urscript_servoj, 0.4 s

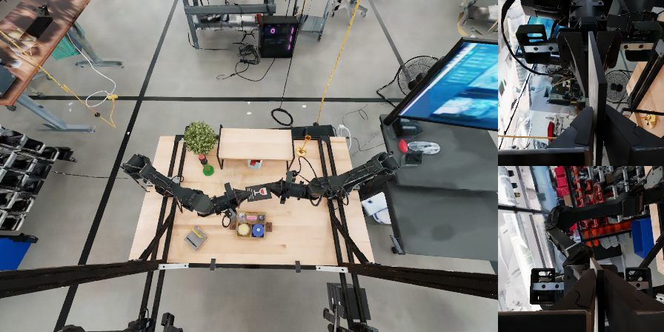R joints 22 71 46 22 30 103, -61 -56 320, 16 99 -5, -20 -2 -98, 3. L joints -27 88 61 24 -49 77, -94 15 325, 35 -93 -5, -19 -2 -98, 4. Camera -302 11 1037, 42 1 -91, 1 -100 0
servoj([0.3782, 1.2351, 0.8029, 0.3885, 0.5201, 1.8051]) # right
rq_move(244) # right
servoj([-0.4730, 1.5370, 1.0655, 0.4221, -0.8548, 1.3486]) # left
rq_move(244) # left

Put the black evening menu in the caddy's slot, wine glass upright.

servoj([0.3782, 1.2368, 0.8036, 0.3906, 0.5195, 1.8051]) # right
rq_move(255) # right
servoj([-0.4703, 1.5370, 1.0664, 0.4220, -0.8547, 1.3486]) # left
rq_move(191) # left
